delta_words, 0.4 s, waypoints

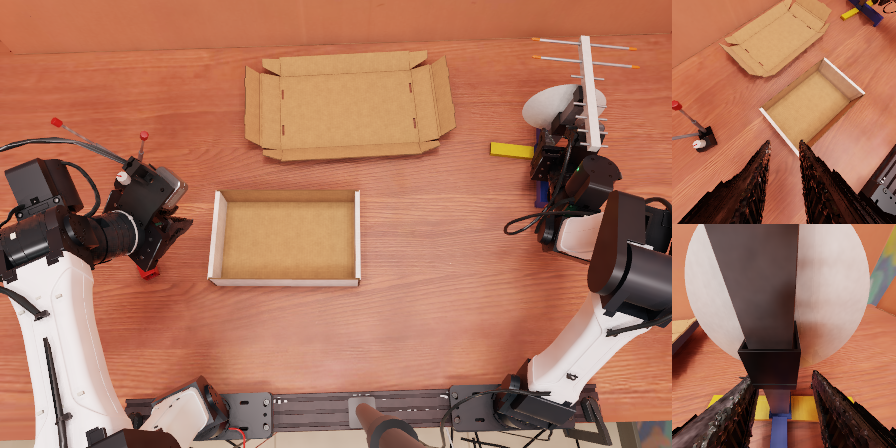R 412 808 449, 12 27 96, 99 0 -13, 49. L -243 660 236, 42 78 47, 75 -1 -66, 29. Camera 885, -1 95 33, 100 1 0

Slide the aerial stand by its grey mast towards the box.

R left 4 down 15 away 1 tipnear 2 open 1 L right 2 up 1 near 1 cw 1 close 1
